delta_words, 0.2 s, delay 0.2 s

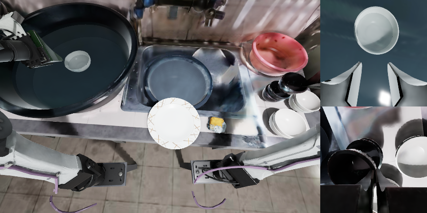R 559 405 268, 2 86 51, 92 18 -34, 3. L -418 407 373, 10 67 73, 95 -27 12, 45. Camera 752, 1 92 39, 100 -2 0

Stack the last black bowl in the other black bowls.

R down 8 tipaway 1 tipleft 2 close 3 L left 33 down 30 away 11 tipnear 5 ccw 2 tipright 3 open 1
